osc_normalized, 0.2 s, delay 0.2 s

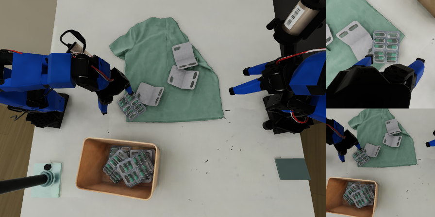R 51 -179 134, 28 61 -74, 72 -65 -26, 61. L 26 94 65, 3 -23 -97, -63 75 -20, 71. Camera -108 -38 498, 23 7 -97, 3 -100 -7

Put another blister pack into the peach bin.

[0.000, 0.000, 0.000, 0.000, 0.000, 0.000, -0.07, -0.002, -0.002, 0.003, -0.012, -0.002, -0.008, -0.25]
